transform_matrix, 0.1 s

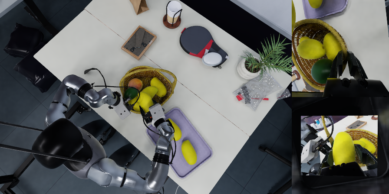R 316 -72 159, 29 90 -32, 94 -32 -7, 57. L 261 2 74, 22 -39 -89, -91 24 -33, 11. Camera 146 -216 1075, 20 18 -96, 65 -76 0
right matrix: 0.165 0.943 0.288 0.316 0.280 -0.324 0.904 -0.072 0.946 -0.068 -0.318 0.159; gripper: 0.057
left matrix: -0.341 -0.913 0.224 0.261 -0.890 0.238 -0.388 0.002 0.301 -0.332 -0.894 0.074; gripper: 0.011

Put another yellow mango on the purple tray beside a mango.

right matrix: 0.172 0.942 0.290 0.318 0.266 -0.327 0.907 -0.074 0.948 -0.079 -0.307 0.163; gripper: 0.017
left matrix: -0.343 -0.913 0.222 0.261 -0.890 0.240 -0.388 0.002 0.301 -0.331 -0.894 0.074; gripper: 0.000
